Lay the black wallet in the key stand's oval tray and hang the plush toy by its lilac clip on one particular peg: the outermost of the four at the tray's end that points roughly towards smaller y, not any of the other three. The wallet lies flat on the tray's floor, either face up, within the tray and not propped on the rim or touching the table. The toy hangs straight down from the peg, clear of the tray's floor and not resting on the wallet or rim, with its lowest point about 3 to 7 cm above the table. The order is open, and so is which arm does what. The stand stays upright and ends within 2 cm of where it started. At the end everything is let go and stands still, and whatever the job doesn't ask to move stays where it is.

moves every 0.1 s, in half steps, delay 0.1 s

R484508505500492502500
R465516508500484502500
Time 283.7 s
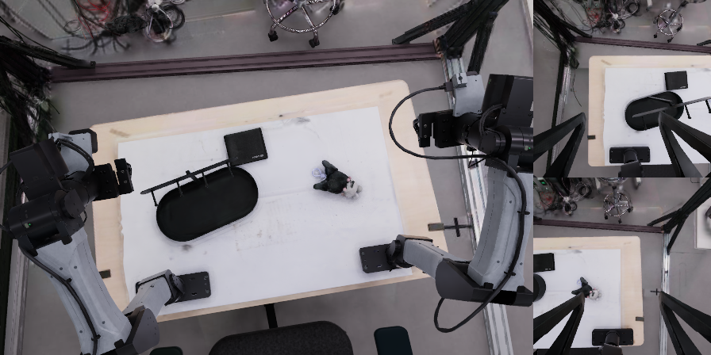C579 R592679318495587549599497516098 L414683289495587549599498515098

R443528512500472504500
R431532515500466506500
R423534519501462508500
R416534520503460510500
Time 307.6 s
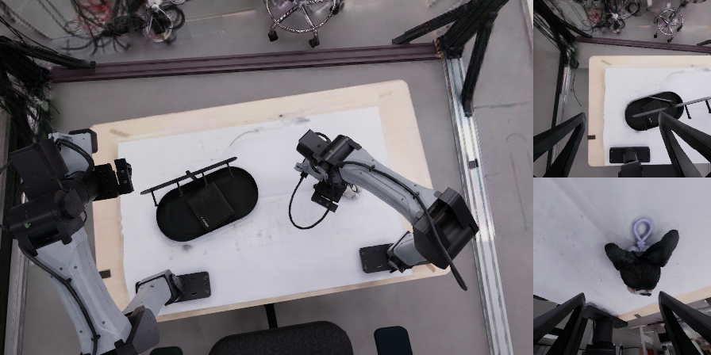C579 R545740292518598490548500587097 L414683289494587549599498515098

R476476556523506522500
R474476556525506522500
R474476558525508522500
R474478558525508522500
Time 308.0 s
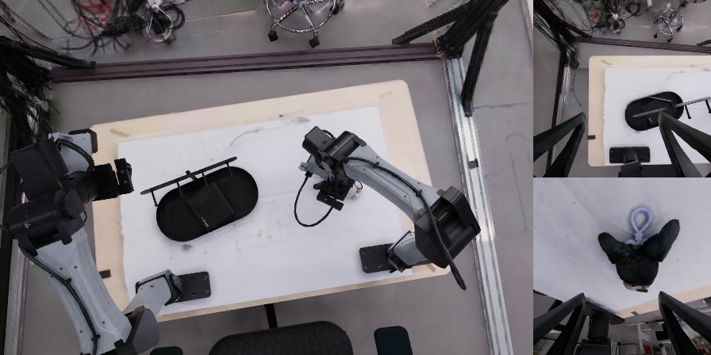C579 R548740293519597487547503588097 L414683289494587549599498515098

R472478558527508522500
R466478556527508522500
R462478555529508522500
R460478555529510522500
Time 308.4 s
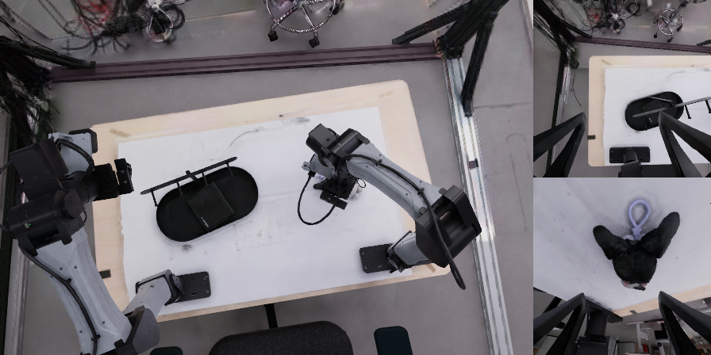C579 R550740293519597486545504589097 L414683289494587549599498515098

R458478555529512522500
R458478555529512522500
R458480555529512520500
R460484551525510518500
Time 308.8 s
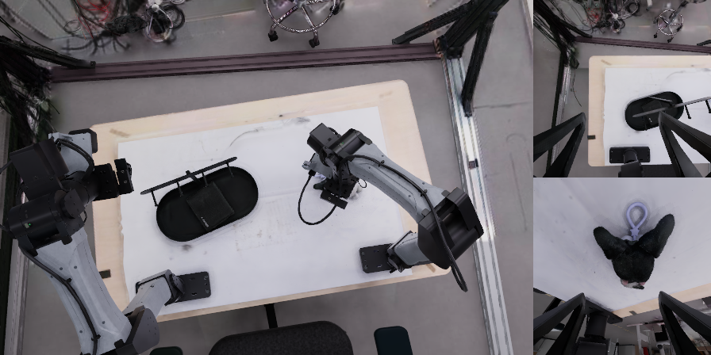C579 R550738294517598488546503589097 L414683289494587549599498515098

R467492542519506515500
R478498529513504509500
R487502517508502507500
R493500510506500502500
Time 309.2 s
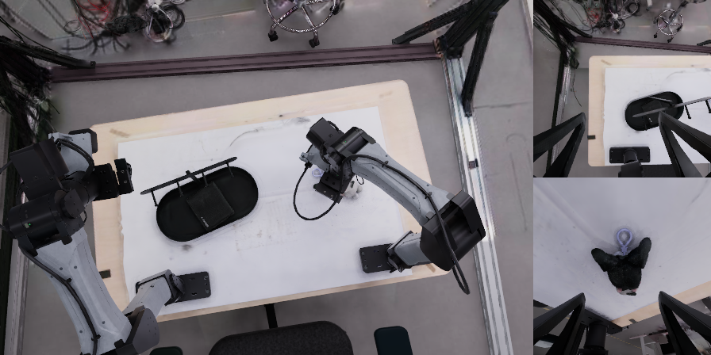C579 R546737299510599496550499587097 L414683289494587549599498515098

R498500506
hold
hold
hold
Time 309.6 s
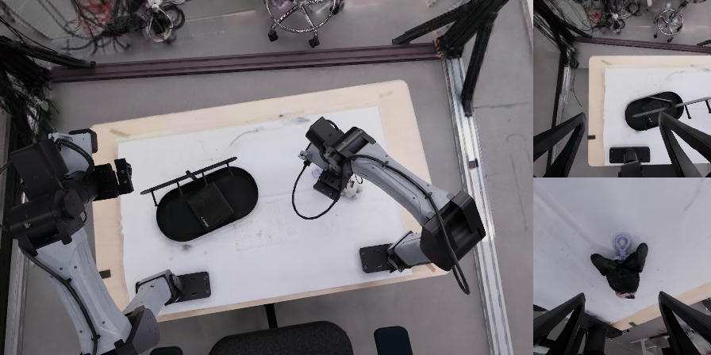C579 R545737300509600497550498587097 L414683289494587549599498515098

hold
R506520496498498500488
R512540497498498500488
R514556495498498498493
R515562493
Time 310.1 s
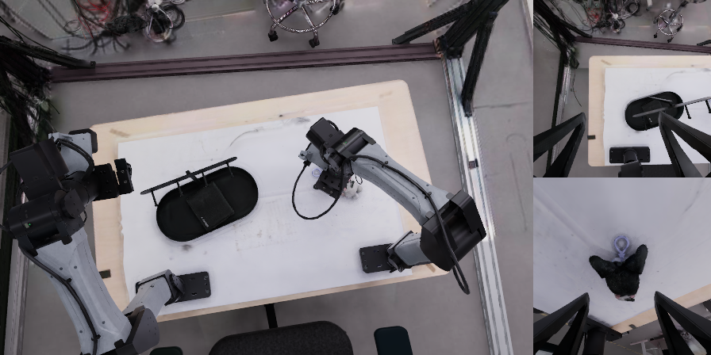C579 R546739300508600498550498586086 L414683289494587549599498515098

R508556497
R506546498
R508544497
R510544495
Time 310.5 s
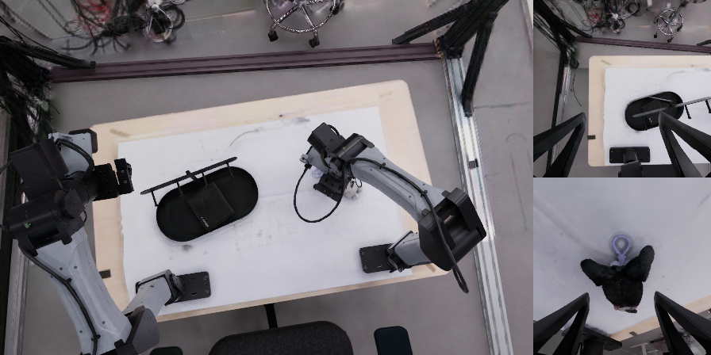C579 R546744300507600499550497587086 L414683289494587549599498515098

R513546493494498496500
R513544491494498496500
R513542491494498496500
R513542491492498493500
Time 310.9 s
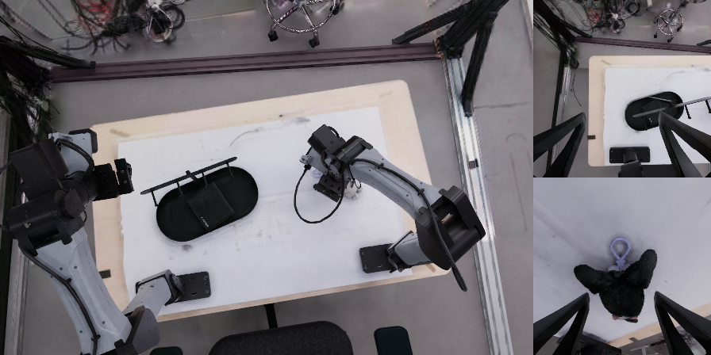C579 R546747300506600500550497587086 L414683289494587549599498515098

R513540491492498493500
R513534489492498493500
R513528487492498493500
R513526487492498493500
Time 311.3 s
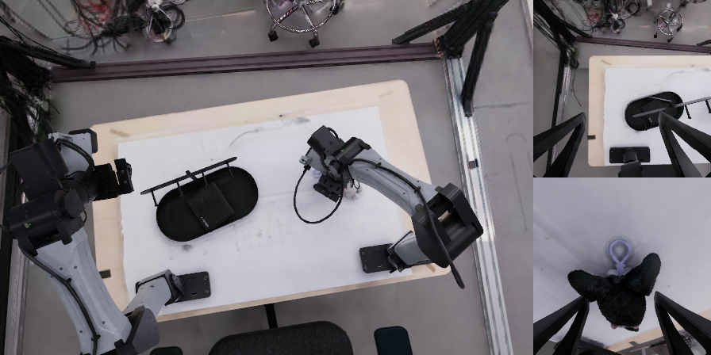C579 R546749301506600500550497587086 L414683289494587549599498515098

R513524487492498493500
R515524487492498493500
R513520489492498493500
R509512493
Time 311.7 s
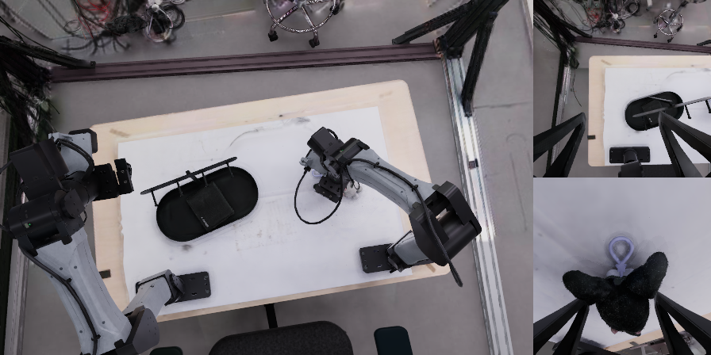C579 R547752300508600498549498587086 L414683289494587549599498515098

R504504498
hold
hold
hold
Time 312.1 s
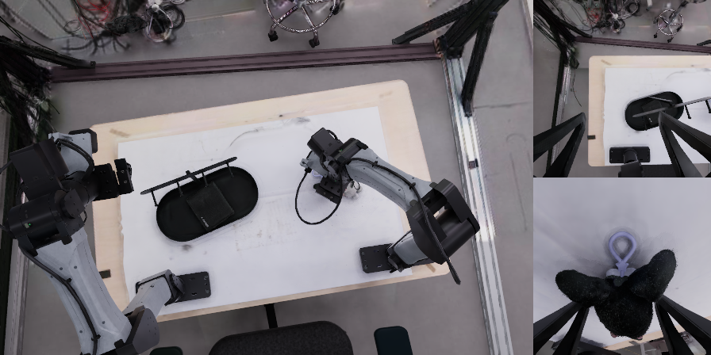C579 R547753299509600497549498587086 L414683289494587549599498515098

R500500500500500500495
R500500500500500500495
R500500500500500500490
R500500500500500500490
R500500500500500500490
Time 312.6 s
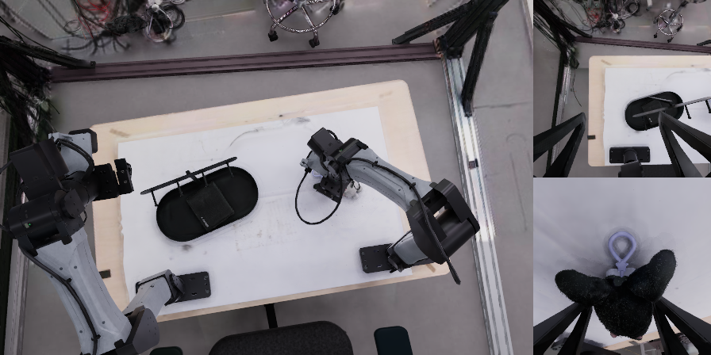C579 R547753299509600497549498587076 L414683289494587549599498515098

R500500500500500500490
R500500500500500500490
R500500500500500500490
R500500500500500500490
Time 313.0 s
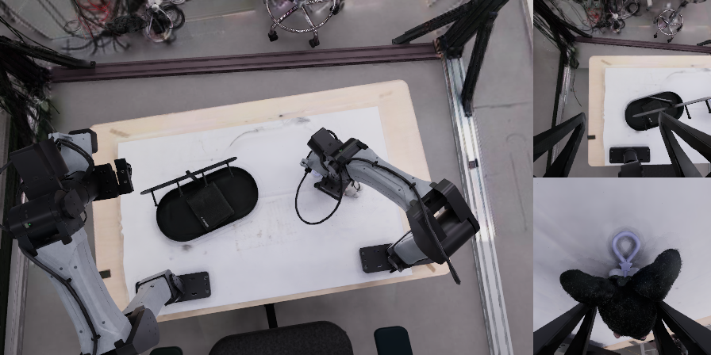C579 R547753299509600497549498587066 L414683289494587549599498515098

R500500500500500500490
R500500498500500500490
R500500500500500500490
R500500500500500500490
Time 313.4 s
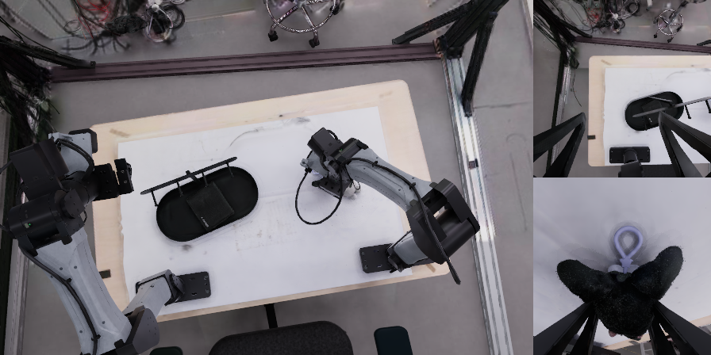C579 R548753299509600497549498587058 L414683289494587549599498515098

R498500500500500500490
R500500500500500500490
R500500500500500500495
R500500500500500500495
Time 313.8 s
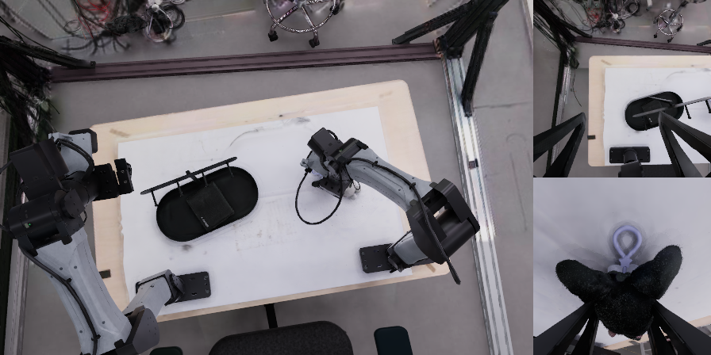C579 R548753299509600497549498587055 L414683289494587549599498515098

R500500500500500500495
R498500500500500500505
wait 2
R500472500
R500446500
R482426497508502507500
R462414499519506515500
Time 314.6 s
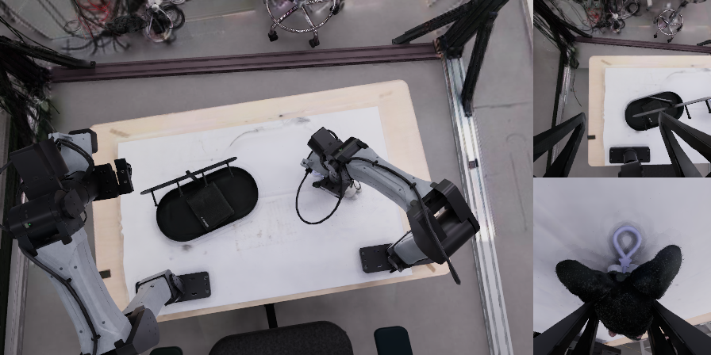C579 R548751299510599496549498587055 L414683289494587549599498515098

R442420494530508524500
R426434491538510531500
R418448494542514535500
R418460496544518537500
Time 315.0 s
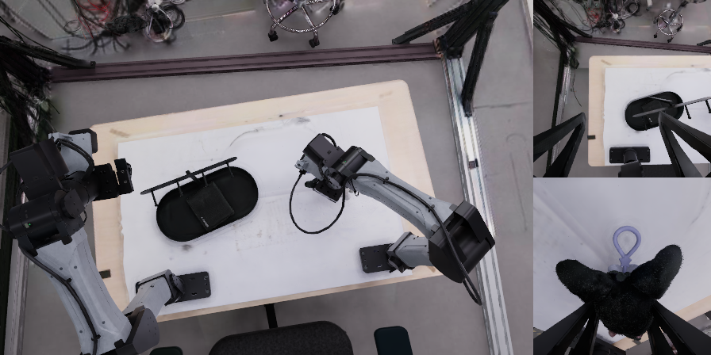C579 R540740296499600510549492587055 L414683289494587549599498515098

R416464502545520539500
R411460508547522543500
R409454512549522548500
R407450514549524550500
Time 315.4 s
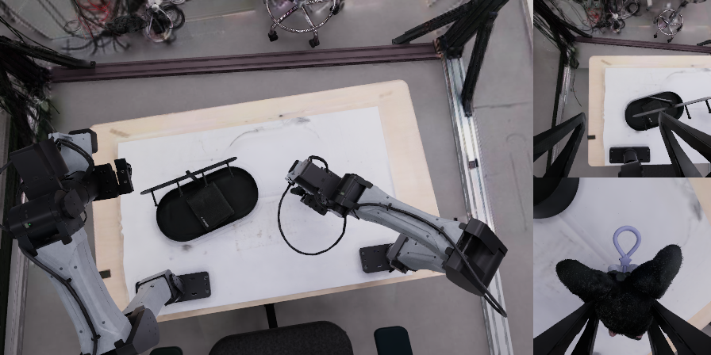C579 R530738292486595527554484583055 L414683289494587549599498515098

R407446514551522552500
R407442516550522554500
R409436514550524558500
R409430514550524560500
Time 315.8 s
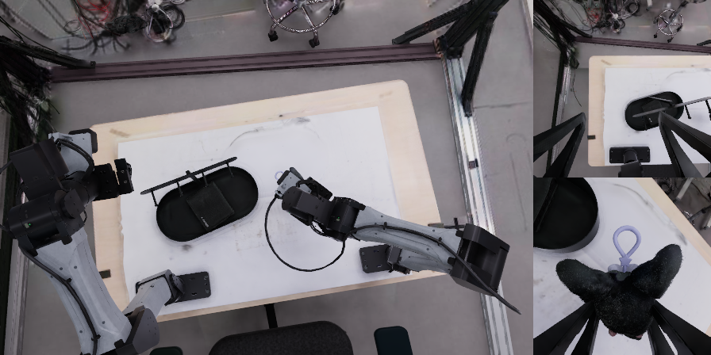C579 R519736289473584547560477576055 L414683289494587549599498515098

R409424512550524562500
R413424510548524561500
R417426506548524561500
R422426503546524561500
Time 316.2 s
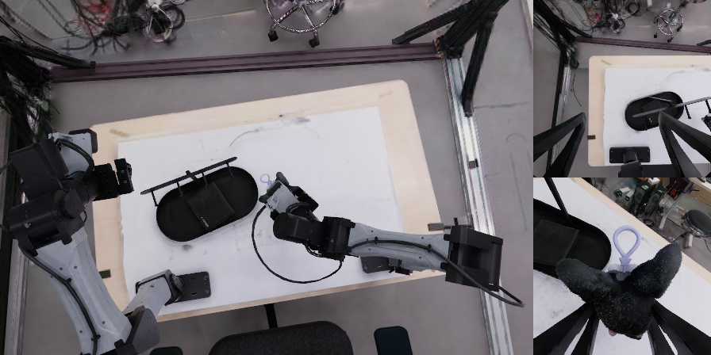C579 R508731286460565564568475568055 L414683289494587549599498515098

R426420499546526563500
R428414495544526565500
R436418494542528565500
R442422492538526563500
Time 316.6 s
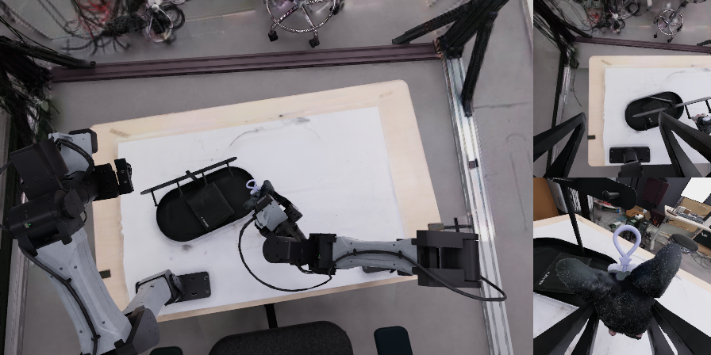C579 R497727282453542578577476559055 L414683289494587549599498515098

R448432494534526559500
R452436497530526556500
R452442503524526556500
R450442505520524556500
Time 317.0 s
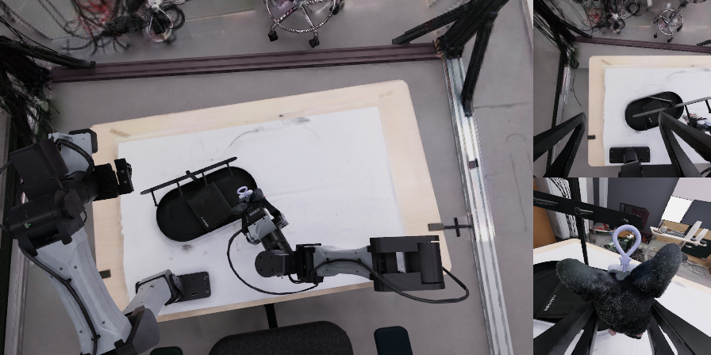C579 R490728279454520586584480550055 L414683289494587549599498515098

R462440503515518549500
R473446508509514541500
R481454513506510534500
R481464515504508530500
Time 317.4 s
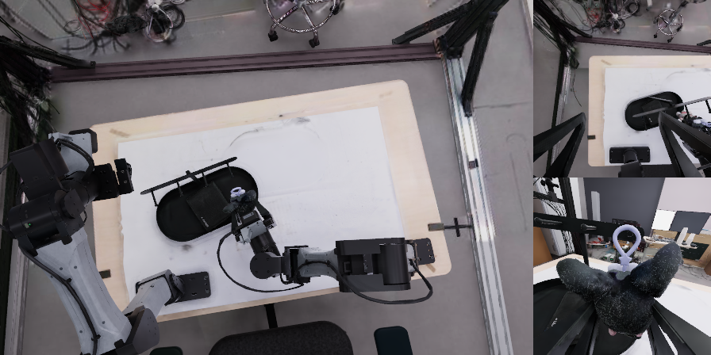C579 R485727280458508590590488543055 L414683289494587549599498515098

R483474513502506524500
R487478517502506522500
R485476517500506522500
R483478517501504520500
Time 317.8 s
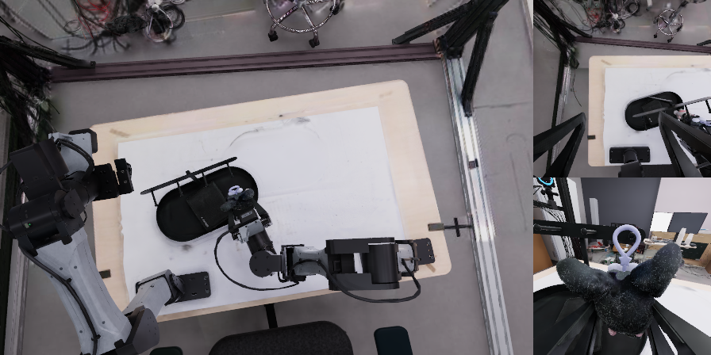C579 R483727281459505591591491541055 L414683289494587549599498515098

R485478515501504520500
R487478511501502518500
R488476505501502516500
R488474503501500516500
